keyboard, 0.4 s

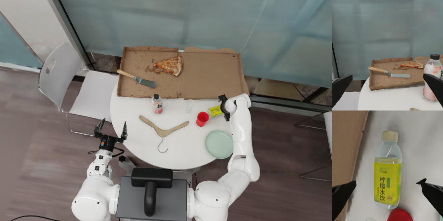R 366 1125 538, -3 94 33, 32 32 -89, 104. L -259 1003 392, 17 3 98, 98 3 -17, 108. Camera 1226, 1 91 42, 100 -2 0

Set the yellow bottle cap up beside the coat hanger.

R> d1 f52 w15 k1 j1 x11
